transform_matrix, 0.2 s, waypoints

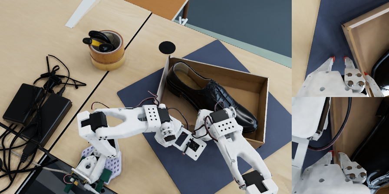R 186 5 38, 19 16 -97, 95 19 22, 6. L 134 54 18, 16 -17 -97, 97 -14 18, 20. Camera -140 -5 695, 44 23 -87, 48 -88 1
right matrix: -0.225 0.955 0.193 0.186 0.967 0.195 0.164 0.005 0.119 0.224 -0.967 0.038; gripper: 0.006
left matrix: 0.165 0.973 0.159 0.134 0.975 -0.137 -0.173 0.054 -0.146 0.184 -0.972 0.018; gripper: 0.020

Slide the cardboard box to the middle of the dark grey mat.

right matrix: -0.216 0.957 0.196 0.198 0.970 0.186 0.159 -0.002 0.116 0.224 -0.968 0.037; gripper: 0.000
left matrix: 0.202 0.966 0.163 0.137 0.970 -0.174 -0.167 0.057 -0.133 0.192 -0.972 0.011
